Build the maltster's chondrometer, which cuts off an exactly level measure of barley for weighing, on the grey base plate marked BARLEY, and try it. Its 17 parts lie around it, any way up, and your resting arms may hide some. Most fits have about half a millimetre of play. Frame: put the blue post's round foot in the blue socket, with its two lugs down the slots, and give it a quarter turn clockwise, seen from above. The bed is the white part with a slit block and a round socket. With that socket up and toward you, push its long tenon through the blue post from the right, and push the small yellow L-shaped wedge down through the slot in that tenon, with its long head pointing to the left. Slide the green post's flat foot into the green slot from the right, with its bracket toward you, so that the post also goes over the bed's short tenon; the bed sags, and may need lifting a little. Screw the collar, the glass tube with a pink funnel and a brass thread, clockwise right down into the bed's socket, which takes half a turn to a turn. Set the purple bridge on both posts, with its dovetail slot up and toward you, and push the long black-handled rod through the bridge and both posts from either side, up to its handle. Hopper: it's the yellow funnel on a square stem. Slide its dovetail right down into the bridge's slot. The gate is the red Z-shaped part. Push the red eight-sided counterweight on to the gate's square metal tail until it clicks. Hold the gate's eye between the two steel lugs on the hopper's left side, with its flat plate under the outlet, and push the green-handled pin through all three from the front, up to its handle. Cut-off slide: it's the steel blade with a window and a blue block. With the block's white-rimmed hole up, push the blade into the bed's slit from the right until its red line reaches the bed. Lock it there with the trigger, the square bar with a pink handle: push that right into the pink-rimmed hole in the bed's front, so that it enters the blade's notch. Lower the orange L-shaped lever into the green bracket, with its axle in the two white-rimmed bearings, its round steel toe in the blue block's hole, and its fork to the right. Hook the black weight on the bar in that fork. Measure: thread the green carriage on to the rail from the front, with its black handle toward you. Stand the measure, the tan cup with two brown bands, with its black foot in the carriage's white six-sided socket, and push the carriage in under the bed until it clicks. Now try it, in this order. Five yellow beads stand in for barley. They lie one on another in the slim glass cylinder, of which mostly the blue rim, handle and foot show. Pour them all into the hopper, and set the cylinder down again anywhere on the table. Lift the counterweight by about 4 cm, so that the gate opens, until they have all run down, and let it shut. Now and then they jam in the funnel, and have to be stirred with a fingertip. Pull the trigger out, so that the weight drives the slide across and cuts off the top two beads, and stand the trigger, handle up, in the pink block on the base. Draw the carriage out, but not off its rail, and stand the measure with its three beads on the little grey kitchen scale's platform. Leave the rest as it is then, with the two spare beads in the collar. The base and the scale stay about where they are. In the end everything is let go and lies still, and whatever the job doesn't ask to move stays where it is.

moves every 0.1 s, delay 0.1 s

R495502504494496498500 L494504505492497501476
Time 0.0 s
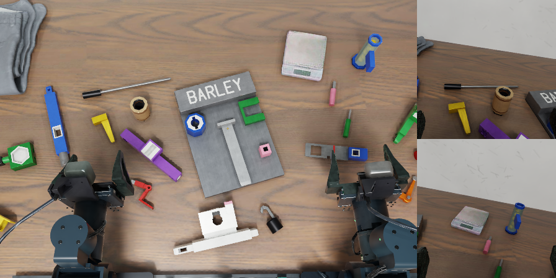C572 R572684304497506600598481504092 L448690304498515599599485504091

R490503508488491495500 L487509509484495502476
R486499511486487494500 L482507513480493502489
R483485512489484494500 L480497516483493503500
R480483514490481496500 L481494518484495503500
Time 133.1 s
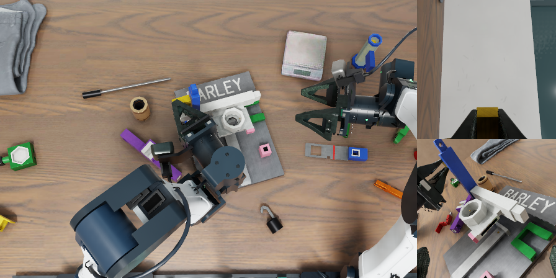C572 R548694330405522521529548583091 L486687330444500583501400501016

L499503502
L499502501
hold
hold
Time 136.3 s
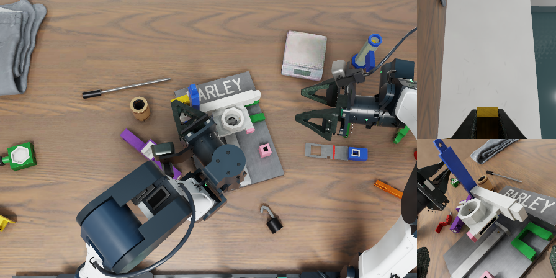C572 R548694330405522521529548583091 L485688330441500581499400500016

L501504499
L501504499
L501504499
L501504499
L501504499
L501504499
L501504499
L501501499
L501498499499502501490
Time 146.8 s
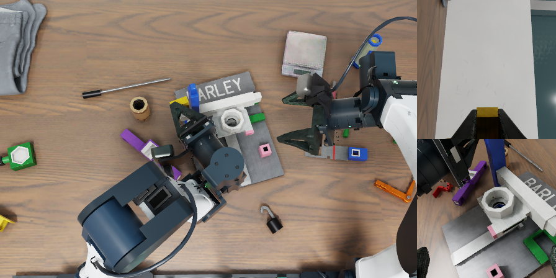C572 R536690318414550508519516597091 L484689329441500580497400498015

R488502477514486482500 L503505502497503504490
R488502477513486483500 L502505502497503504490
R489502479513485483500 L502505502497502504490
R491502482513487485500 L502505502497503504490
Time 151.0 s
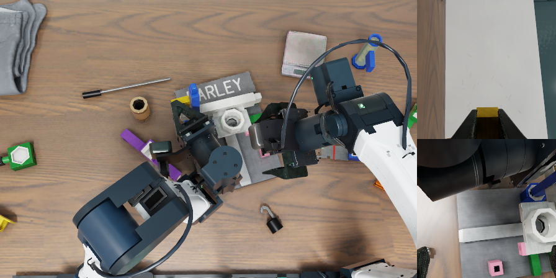C572 R527688305434575501483483597091 L485690331446501584503400503015

L500494501502500497490
L500494501502500497490
L500494501502500497490
L500493501502500498490
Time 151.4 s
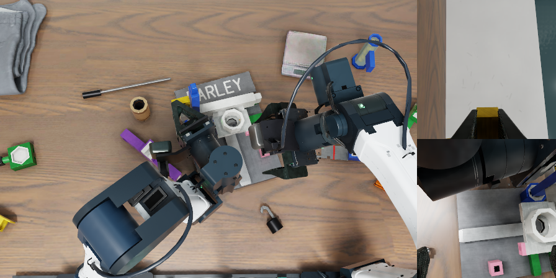C572 R527688305434575501483483597091 L485690331446501584503400503015

L500493501
L500493501
L500494501
L500494501
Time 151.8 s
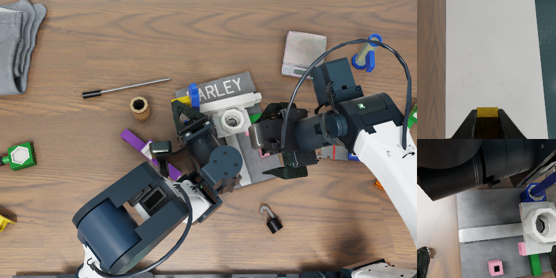C572 R527688305434575501483483597091 L485690331447501584503400503015

L501498500
L502502499
L503506499
L503510500
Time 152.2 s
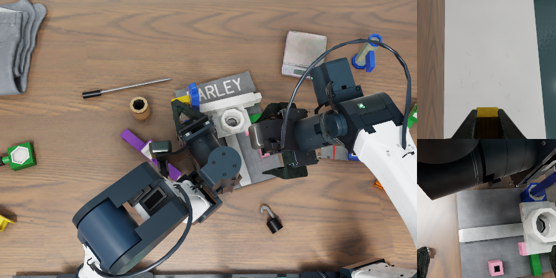C572 R527688305434575501483483597091 L485689331446500584501400501015

L503516500
L503521500
L504525501497501502490
L505528502496502504490
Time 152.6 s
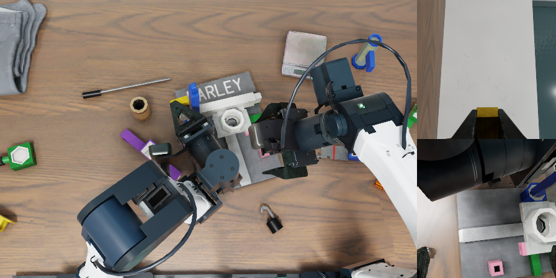C572 R527688305434575501483483597091 L485690330445500584498400498015

L505527502496502505490
L504526502495502505490
L504527504494504507490
L504528504494504507490
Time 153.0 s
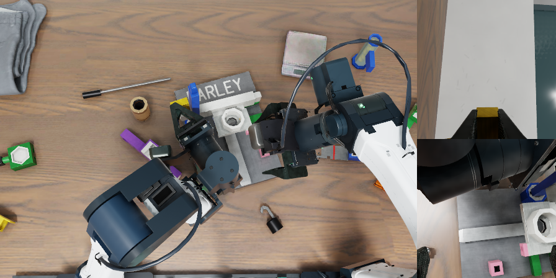C572 R527688305434575501483483597091 L484691330444500583495400497015

L504531504493505508490
L504533504493506509490
L504535504492506510490
L504534505491506511490
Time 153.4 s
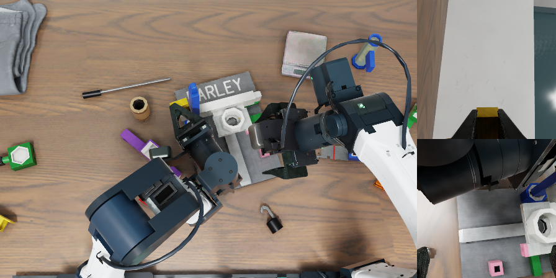C572 R527688305434575501483483597091 L484691330444499583493400494015

L505533505491506511490
L505533505491506511490
L505533505491506511490
L505533505491506511490
L505533505491506511490
L505533505491506511490
L505533505491506511490
L505533505491506511490
L505533505491506511490
L505533505491506511490
L505533505491506511490
L505533505491506511490
L500500500500500500490
hold
L500502500
L500503500
L500503500
L500504501
L501506501498500502490
L501508501498500503490
L501510501497501503490
L502512501497501504490
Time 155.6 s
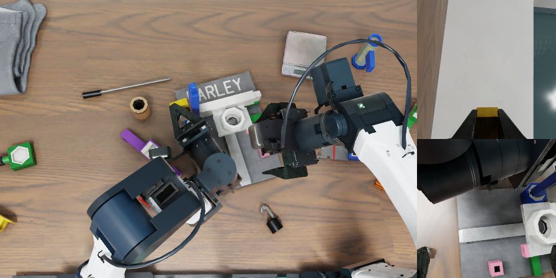C572 R527688305434575501483483597091 L484691330444499583493400494015

L502513501497501503490
L502515501496501505490
L502516501496501505490
L503518502495501506490
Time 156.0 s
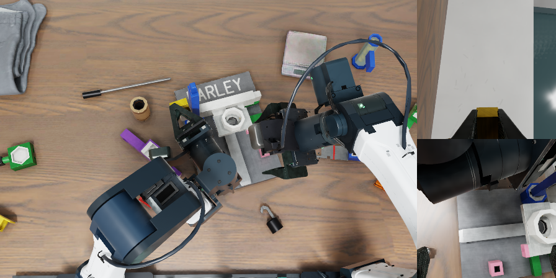C572 R527688305434575501483483597091 L484691330444499583493400494015

L503520502494501506490
L503522502494501507490
L503523502494502506490
L504525502493502508490
L504526502493502508490
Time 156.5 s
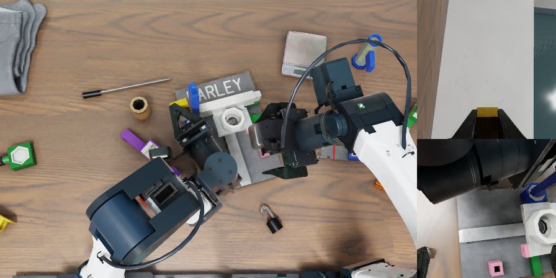C572 R527688305434575501483483597091 L484691330444500583492400494015

L505527503492502509490
L505529503492502509490
L505530503492503510490
L505532503491503511490
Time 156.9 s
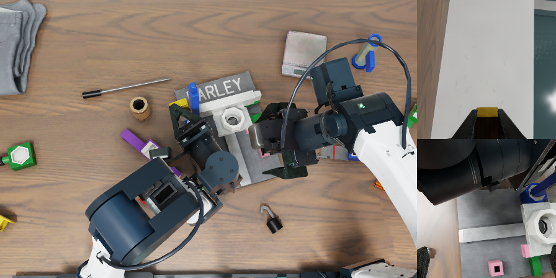C572 R527688305434575501483483597091 L484691330443500582492401494015

L506534503490504512490
L506535504489504513490
L506535504489504513490
L506535504489504513490
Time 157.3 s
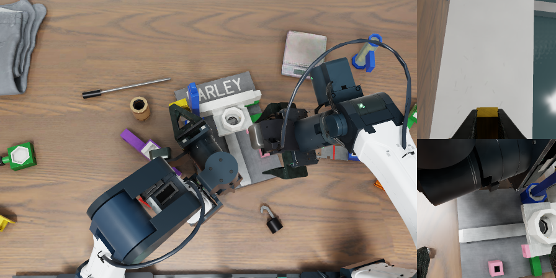C572 R527688305434575501483483597091 L484692329443500582491401493015

L506535504490504513490
L506535504490504513490
L506535504489505513490
L507534504489505513490
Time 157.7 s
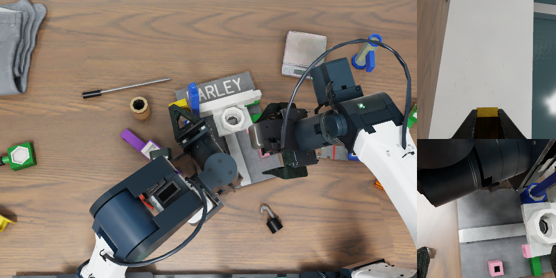C572 R527688305434575501483483597091 L484692329442499582491401493015

L506534504489505513490
L506535504489505513490
L506535504489505513490
L506534504489505513490
